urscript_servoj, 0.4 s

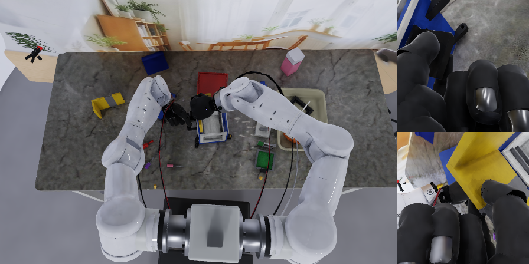R joints -16 -62 1 -80 -96 -38 -29, 474 56 199, 26 7 -96, 11 -99 -4, 8, tips -2 -136 206, 2 -143 192, -25 -123 111, 3 -113 108, 6 -116 93. L joints 40 -74 -45 -41 18 32 -77, 448 91 82, -37 -92 -15, 7 13 -99, 9, tips 25 145 192, 31 158 180, -4 137 98, 19 125 96, 23 129 78. Camera -14 32 1277, 34 2 -94, 4 -100 0
servoj([-0.2769, -1.0864, 0.0215, -1.4044, -1.6798, -0.6592, -0.4998]) # right
rq_move(234) # right
set_thumb([-0.002, -0.136, 0.206]) # right
set_index([0.002, -0.143, 0.192]) # right
set_middle([-0.025, -0.123, 0.111]) # right
set_ring([0.003, -0.113, 0.108]) # right
set_little([0.006, -0.116, 0.093]) # right
servoj([0.6931, -1.2830, -0.7920, -0.7167, 0.3190, 0.5559, -1.3370]) # left
rq_move(230) # left
set_thumb([0.025, 0.145, 0.192]) # left
set_index([0.031, 0.158, 0.180]) # left
set_middle([-0.004, 0.137, 0.098]) # left
set_ring([0.019, 0.125, 0.096]) # left
set_little([0.023, 0.129, 0.078]) # left

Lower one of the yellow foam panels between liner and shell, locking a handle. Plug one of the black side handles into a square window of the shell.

servoj([-0.2842, -1.1000, -0.0019, -1.3150, -1.7207, -0.6158, -0.6614]) # right
rq_move(255) # right
rq_move(255) # left
set_thumb([0.024, 0.145, 0.192]) # left
set_index([0.030, 0.158, 0.181]) # left
